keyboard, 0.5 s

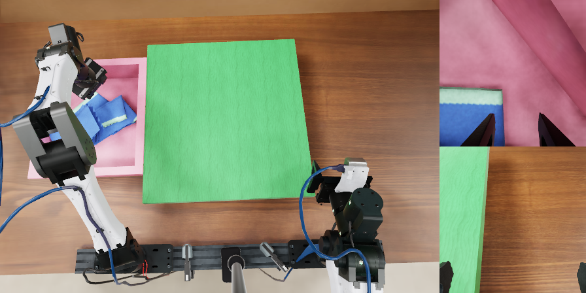R 272 766 196, 1 45 89, 100 4 -3, 92. L -377 840 461, -7 97 24, 61 -15 78, 31. Camera 885, -1 95 31, 100 1 0

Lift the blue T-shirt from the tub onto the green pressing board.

L> a2 f15 s3
